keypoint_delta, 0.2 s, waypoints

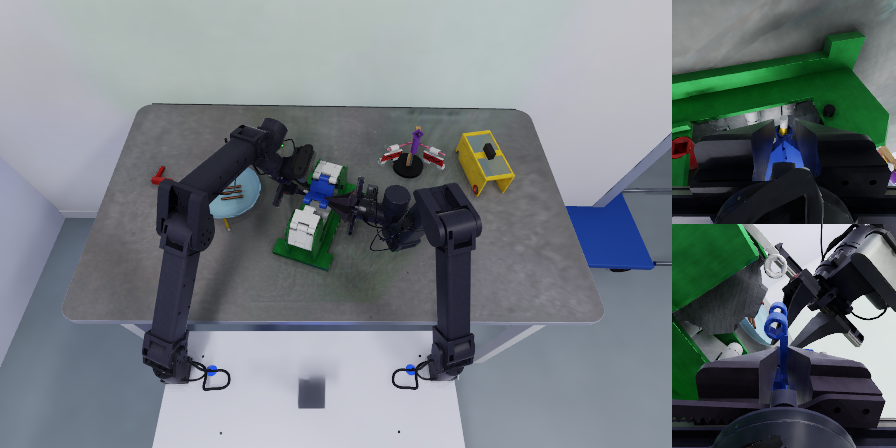R -4 822 576, -95 0 31, 15 -87 48, 6. L -69 831 615, 54 84 5, 32 -26 91, 17. Camera 928, 2 85 52, 100 -2 0

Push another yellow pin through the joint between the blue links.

R500500500501495503499505497 L477502508503496495508494502
